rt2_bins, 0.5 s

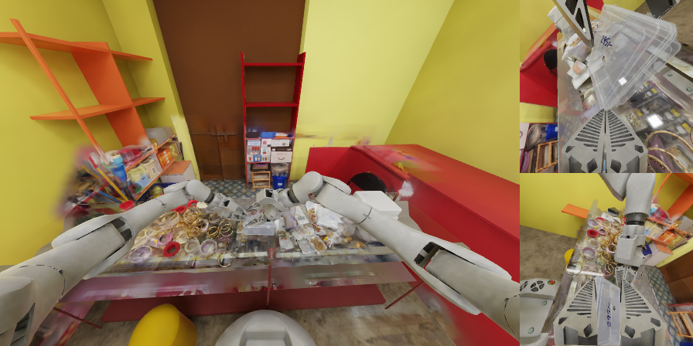R 490 74 147, 19 69 -70, 95 3 30, 59. L 588 103 26, 16 -62 -77, -82 36 -45, 0. Base. Camera 50 26 671, 84 0 -54, -1 -100 0

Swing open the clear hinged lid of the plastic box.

0 111 133 106 118 102 172 116 128 127 129 128 128 128 255 128 128 128
